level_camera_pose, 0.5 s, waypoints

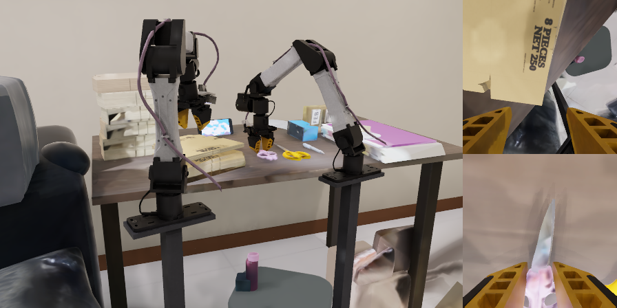R 108 413 1461, 1 100 -1, 91 0 43, 26. L -119 260 1197, 9 99 13, 82 0 -57, 58. Camera 433, 0 28 96, 100 1 0
R527603615501600499591500543026 L470565549509599513582500443058

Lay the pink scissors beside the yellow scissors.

R526605615501600499591500542000
